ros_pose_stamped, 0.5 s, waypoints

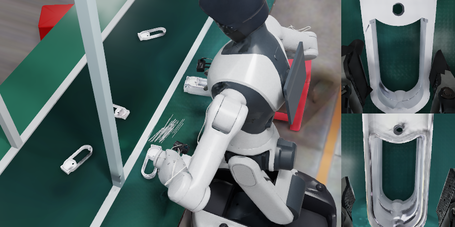R 238 -319 67, 55 12 -83, 22 -98 0, 88. L 176 219 31, -3 -41 -91, -100 8 -1, 62. Camera -171 1147 1670, 24 -58 -78, -92 -38 0
right_pose: {position: {x: 0.2375, y: -0.3189, z: 0.0674}, orientation: {x: -0.950, y: -0.105, z: -0.292, w: 0.030}}
right_gripper: {position: 0.0880}
left_pose: {position: {x: 0.1762, y: 0.2186, z: 0.0310}, orientation: {x: 0.664, y: -0.718, z: 0.144, w: 0.152}}
left_gripper: {position: 0.0615}

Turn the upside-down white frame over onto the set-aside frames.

right_pose: {position: {x: 0.2359, y: -0.3114, z: 0.1266}, orientation: {x: -0.945, y: -0.118, z: -0.301, w: 0.044}}
right_gripper: {position: 0.0881}
left_pose: {position: {x: 0.1758, y: 0.2192, z: 0.0442}, orientation: {x: 0.664, y: -0.718, z: 0.144, w: 0.152}}
left_gripper: {position: 0.0212}
